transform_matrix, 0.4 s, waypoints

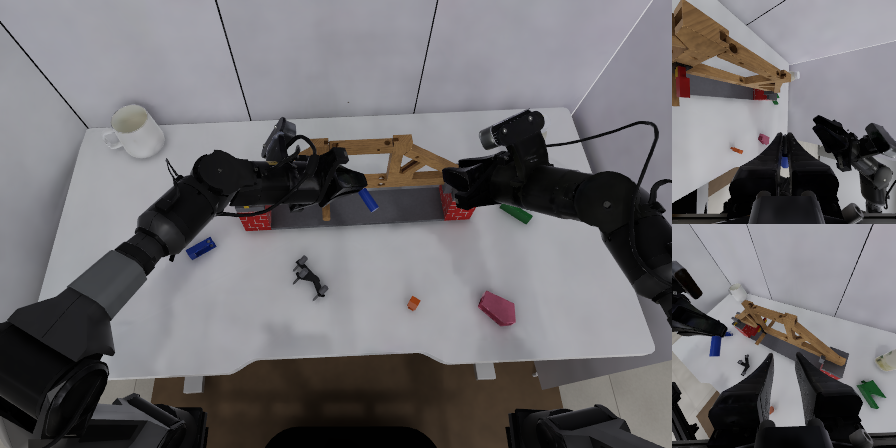R 343 -143 304, 58 55 -60, 57 -80 -19, 26. L 333 8 290, 31 -82 -49, 5 -50 87, 5. Camera -5 23 834, 44 2 -90, 1 -100 -2
right matrix: 0.584 0.569 0.579 0.343 0.233 -0.801 0.551 -0.143 0.778 -0.187 -0.600 0.304; gripper: 0.026
left matrix: 0.948 0.055 0.312 0.333 0.297 -0.496 -0.816 0.008 0.110 0.867 -0.487 0.290; gripper: 0.005

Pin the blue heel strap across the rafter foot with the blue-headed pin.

right matrix: 0.588 0.573 0.571 0.328 0.223 -0.793 0.566 -0.144 0.778 -0.206 -0.594 0.313; gripper: 0.027
left matrix: 0.967 0.129 0.218 0.293 0.251 -0.596 -0.763 0.049 0.032 0.793 -0.609 0.246; gripper: 0.000
